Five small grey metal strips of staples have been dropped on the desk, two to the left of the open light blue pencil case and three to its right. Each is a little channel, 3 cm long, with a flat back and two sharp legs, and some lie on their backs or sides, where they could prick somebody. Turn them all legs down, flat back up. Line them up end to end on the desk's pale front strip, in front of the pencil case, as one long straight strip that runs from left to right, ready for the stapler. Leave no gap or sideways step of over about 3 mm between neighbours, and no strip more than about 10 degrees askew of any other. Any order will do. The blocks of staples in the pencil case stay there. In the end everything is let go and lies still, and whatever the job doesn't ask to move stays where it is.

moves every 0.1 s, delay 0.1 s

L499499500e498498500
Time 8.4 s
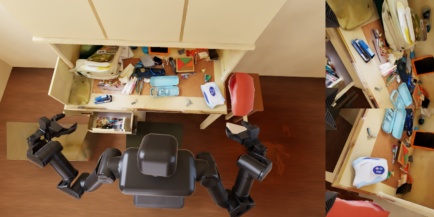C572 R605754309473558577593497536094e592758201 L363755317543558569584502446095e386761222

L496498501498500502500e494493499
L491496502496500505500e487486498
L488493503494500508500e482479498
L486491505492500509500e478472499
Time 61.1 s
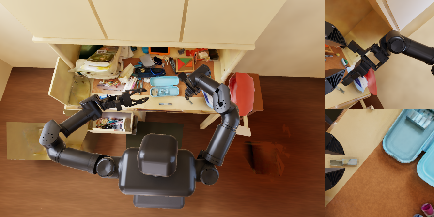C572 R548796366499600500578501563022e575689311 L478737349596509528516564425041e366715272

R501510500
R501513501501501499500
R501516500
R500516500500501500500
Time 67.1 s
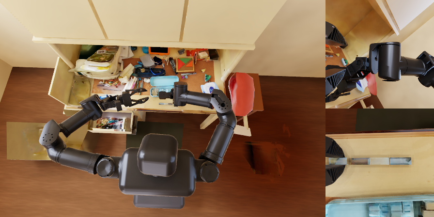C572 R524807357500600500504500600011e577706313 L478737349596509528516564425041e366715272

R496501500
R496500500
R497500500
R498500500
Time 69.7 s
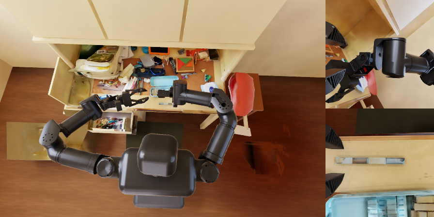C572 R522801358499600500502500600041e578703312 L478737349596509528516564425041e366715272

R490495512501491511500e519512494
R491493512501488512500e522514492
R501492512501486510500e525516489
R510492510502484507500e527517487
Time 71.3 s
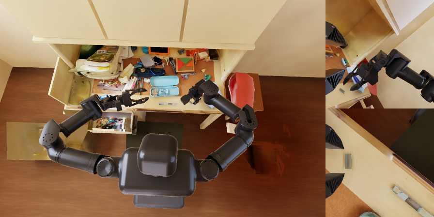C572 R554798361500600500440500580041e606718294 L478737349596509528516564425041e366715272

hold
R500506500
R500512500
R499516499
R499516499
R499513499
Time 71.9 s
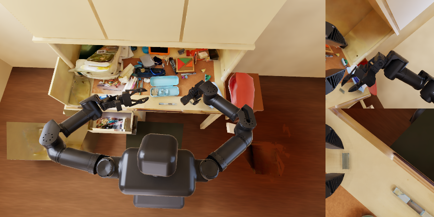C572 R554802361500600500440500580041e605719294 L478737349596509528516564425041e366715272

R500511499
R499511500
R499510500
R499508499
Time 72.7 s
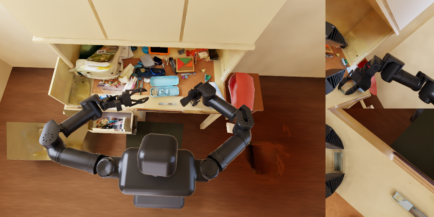C572 R554808361500600500440500580039e604722294 L478737349596509528516564425041e366715272

R499501500500500500487
R500501500500500500493
R500501500500500500493
R500501500500500500493
R500481500
R500461500
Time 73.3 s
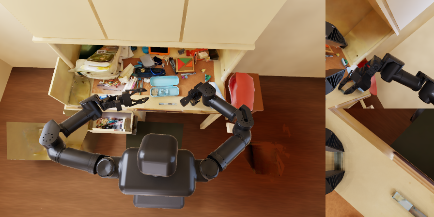C572 R554807360500600499440501580032e604721294 L478737349596509528516564425041e366715272

R499468504
R499488503
hold
hold
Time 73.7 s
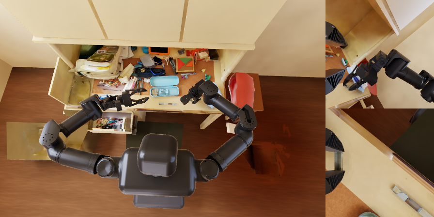C572 R554799361500600500440500580032e605718294 L478737349596509528516564425041e366715272

hold
R496500498499499502490e501501499
R481503492498497509490e500505499
R462505486496495518490e501511497
R447502480494493526490e500516496
R436492478494493534490e500519495
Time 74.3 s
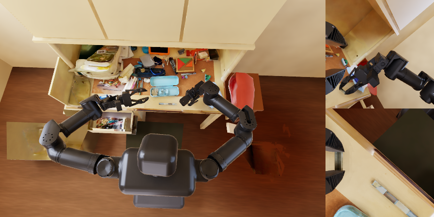C572 R542800357481598495436491576032e606721293 L478737349596509528516564425041e366715272

R431476479495495540490e501521493
R435458484495499544490e501523491
R446442491496502545490e501523490
R463432500498505544490e502521489
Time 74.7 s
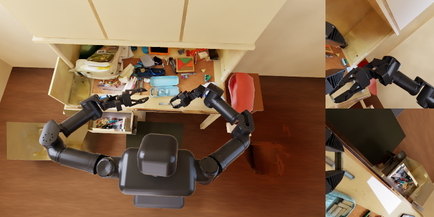C572 R513786349428568488448458574032e606730290 L478737349596509528516564425041e366715272

R480429508499507541490e502518489
R496435512500509535490e502515490
R504449512500508527490e501512492
R507470508500505516490e500507495
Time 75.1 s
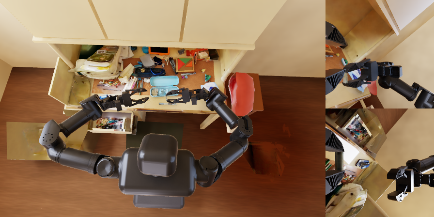C572 R505757352402519497486437577032e606737286 L478737349596509528516564425041e366715272

R504489504500502506490e500503498
R501497501
hold
hold
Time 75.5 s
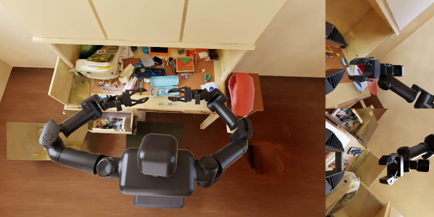C572 R507753354400509500494436577032e606738285 L478737349596509528516564425041e366715272

hold
L500501503499499500500e500500501
L501503509495498499500e502501504
L502507517491497499500e503502509
L502513523487496499500e505504513
L503517527483495498500e506506515
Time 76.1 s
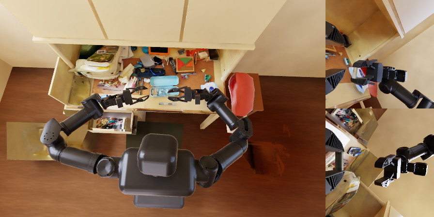C572 R507752354400509500494436577032e606738285 L478739354595511530519556420041e367715274

L505521527479495497500e508509517
L509524524475496496500e509511518
L512526519472497494500e511514519
L516527512470499492500e512517519
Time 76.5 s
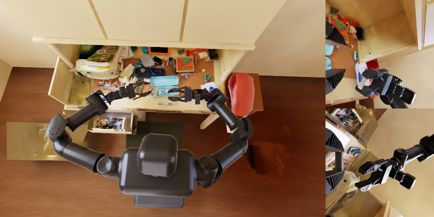C572 R507752354400509500494436577032e606738285 L481747365593517532527526407041e371719281

L520526505468501491500e513519518
L524522497467502489500e514521516
L527515490468504487500e514522514
L527509484469506486500e515523512
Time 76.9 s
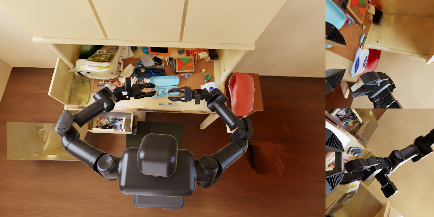C572 R507752354400509500494436577032e606738285 L490756365596517521525476406041e376726288

L525501482471507485500e514523509
L522495482474507484500e513521507
L519492483477506485500e512519505
L514491485481506488500e510516503
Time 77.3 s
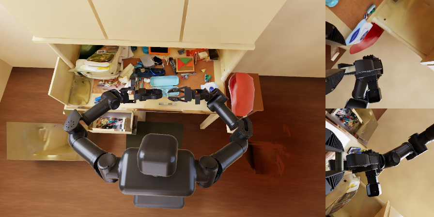C572 R507752354400509500494436577032e606738285 L500755357600502506506436424041e382735291

L509491489487505491500e507512502
L505494495493502494500e504507501
L502498498497501498500e502503500
hold
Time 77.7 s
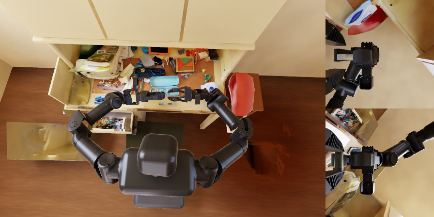C572 R507752354400509500494436577032e606738285 L503752353600492501495424435041e385739292

hold
hold
hold
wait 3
L502500501500500500480
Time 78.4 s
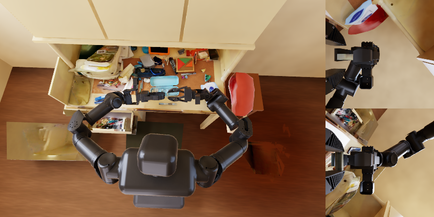C572 R507752354400509500494436577032e606738285 L503752353600492501494424436041e385739292

L503500501500500500480
L504500500500500500484
L503499501500500500494
L503499501
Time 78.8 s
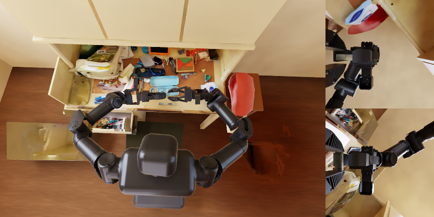C572 R507752354400509500494436577032e606738285 L505752353600492500494423436023e385740293

L503499501
L504499501
L503499501
L503498501
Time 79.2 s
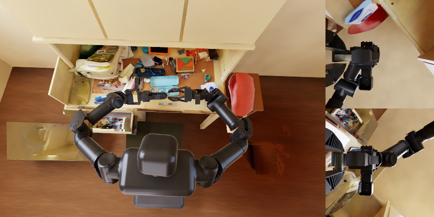C572 R507752354400509500494436577032e606738285 L506752353600492500494423436022e386740293

L503498501
L503498501
L503498501
L504498501
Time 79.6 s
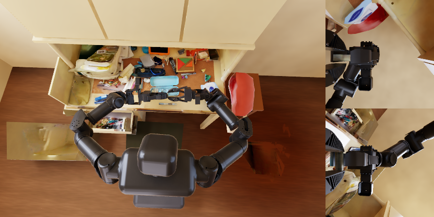C572 R507752354400509500494436577032e606738285 L507752353600492500494423436022e387740294

L503499501
L501499501501499500485
L500499501500499500485
L500499499500500500489
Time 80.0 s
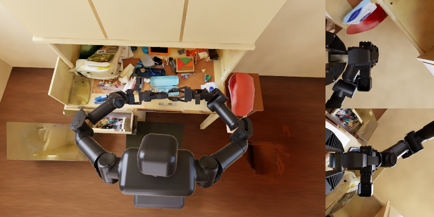C572 R507752354400509500494436577032e606738285 L508752353600492501495424436015e387740294

hold
hold
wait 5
R500500500500500499514
R500500500500500499511
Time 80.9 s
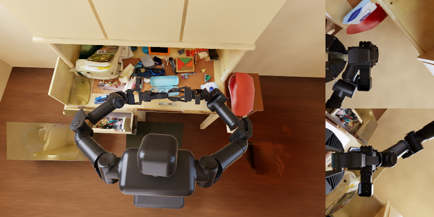C572 R507752354400509500494436577033e606738285 L508752353600492501495424436011e387740294

R500500500501500500508
hold
hold
hold
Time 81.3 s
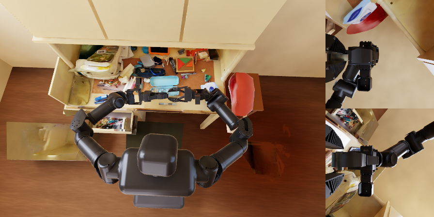C572 R507752354400509500494436577041e607738285 L508752353600492501495424436011e387740294

hold
R505496500 L497497502
R509492501 L494494504
R522482502 L492485509
R531473501 L492477513
R539467502 L495470517
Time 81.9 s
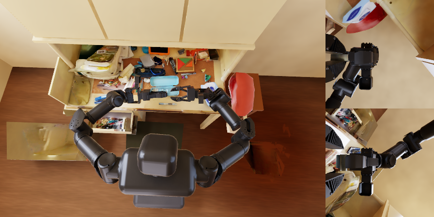C572 R513748354400509500494436577041e609736283 L506748355600492500494423436011e387738295

R541465501 L498469518
R524478502 L500480511
R507493501 L500492505
L500500501
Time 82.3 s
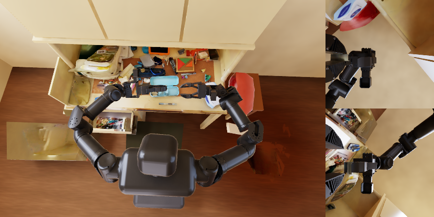C572 R525737354400509501495436576041e614730279 L505739360600492501494424435011e388735298

hold
L506505496501502502490e503500503
L521518483503508508490e510496511
L538536466506515516490e520490522
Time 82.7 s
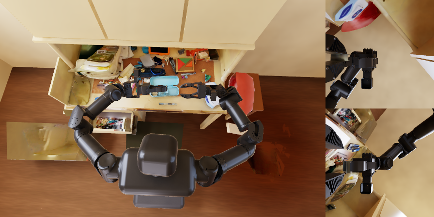C572 R525737354400509500494436576041e614730279 L508741358600495498495425435011e390734299

L545554453509522524490e529483530
L538572448513526532490e537474535
L519583455518527538490e542465534
L491588472522526544490e545457531
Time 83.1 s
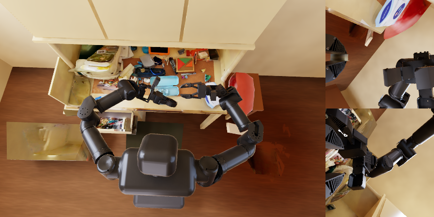C572 R525737354400509500494436576041e614730279 L522767338588536469499436423011e402726310

L464581497526523547490e546452525
L442564524528520546490e544450517
L430541545528516543490e541452510
L431517554526511537490e534458504
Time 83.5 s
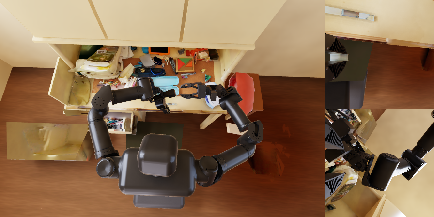C572 R525737354400509500494436576041e614730279 L506798341534591475501473404011e421708319

L444500549521507528490e526467500
L465494533513504517490e516480499
L485496514506501507490e506492499
L497499503
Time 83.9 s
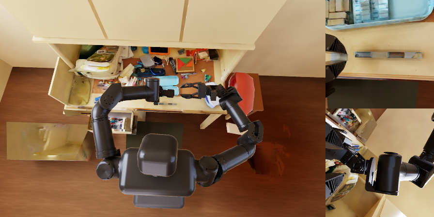C572 R525737354400509500494436576041e614730279 L487800358501600499497499400011e430697320

hold
hold
hold
L499506500
L498512501
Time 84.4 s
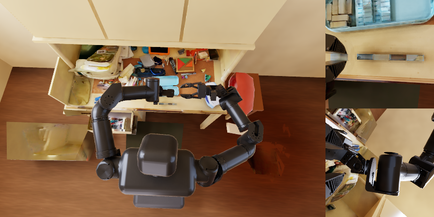C572 R525737354400509500494436576041e614730279 L487800358500600500497500400011e431697320

L498515500
L498513500
L500511500
L500511500e497514502
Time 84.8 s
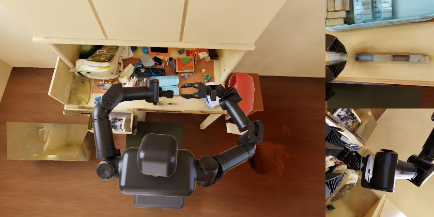C572 R525737354400509500494436576041e614730279 L486804358500600500497500400011e431699320

L500508500e496514501
L501506498
L502504499
L503503500
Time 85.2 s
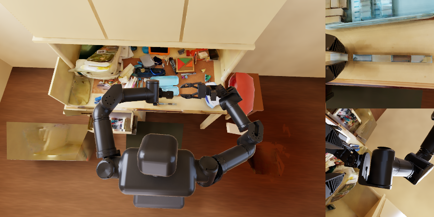C572 R525737354400509500494436576041e614730279 L486807358500600500497500400011e430703320

L504501500
L504500500
L503501500
L503501500e498509501
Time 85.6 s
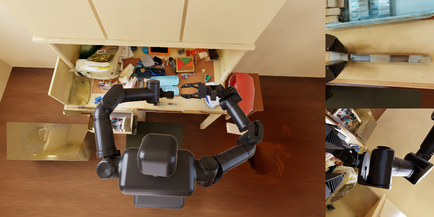C572 R525737354400509500494436576041e614730279 L487807358500600500497500400011e431704321

L502501500e498509500
L503501498
L502501498
hold
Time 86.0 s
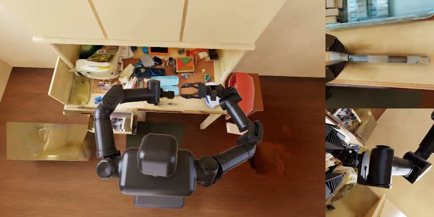C572 R525737354400509500494436576041e614730279 L488807359500600501497501400011e431706321

hold
L501500499499500500514
L500500500499500500510
L500500501500500500508
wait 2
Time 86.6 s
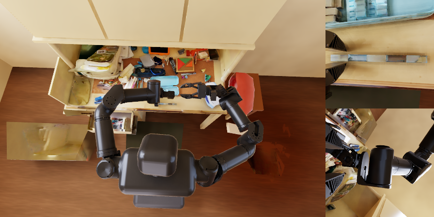C572 R525737354400509500494436576041e614730279 L488807358500600500497500400020e431705321

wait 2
L499488500
L500476500
L501481502
L501493501e496500500
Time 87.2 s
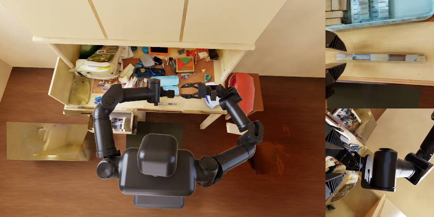C572 R525737354400509500494436576041e614730279 L488803358500600500497500400020e430703320

Le496504500
L501500498
hold
hold
